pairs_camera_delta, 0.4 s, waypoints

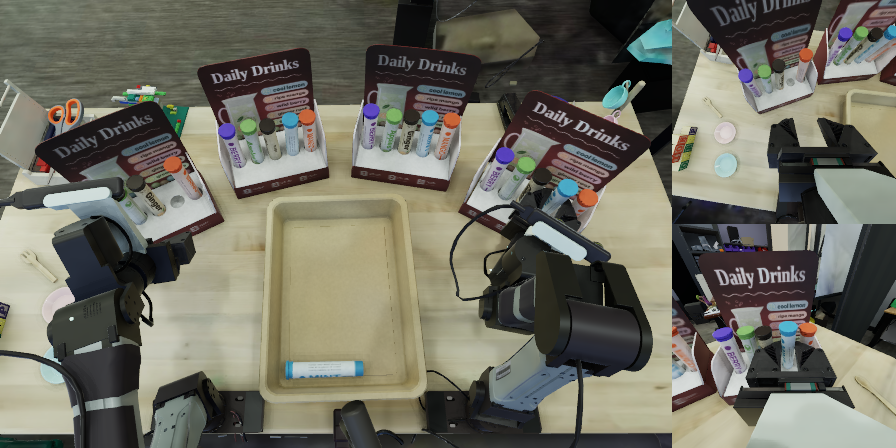R 428 -49 805, 62 -71 34, 79 56 -26, 26. L -305 28 719, -9 -33 94, 99 -13 5, 50. Camera 844, -2 -43 -90

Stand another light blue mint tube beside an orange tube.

R: position x=+0 y=+3 z=+8 rotation rx=-1.3 ry=-0.3 rz=+0.2 grip=-16 | L: position x=+0 y=+0 z=+0 grip=+1
